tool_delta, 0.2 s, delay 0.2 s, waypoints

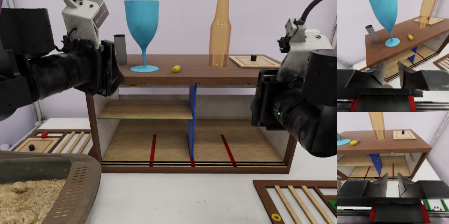R 191 169 428, 1 -1 100, 100 0 -1, 31. L -122 121 483, 42 -1 91, 90 18 -41, 39. Camera 425, 0 40 92, 100 0 0

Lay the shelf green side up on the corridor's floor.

R500500500500499500499 L472486491493515545501
